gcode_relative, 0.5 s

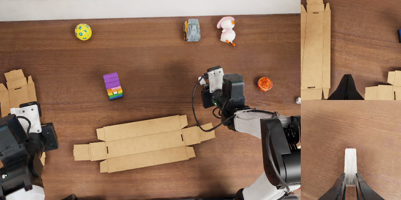R 417 -186 37, 71 25 -66, 30 -95 -3, 14. L 237 325 188, 63 14 -76, 20 -98 -1, 0. Camera 33 30 896, 37 -1 -93, -3 -100 0

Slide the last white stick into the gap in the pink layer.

T1 G91 G1 X4.9 Y34.6 Z57.4 A0.9 B-0.6 C-0.3 S9.3
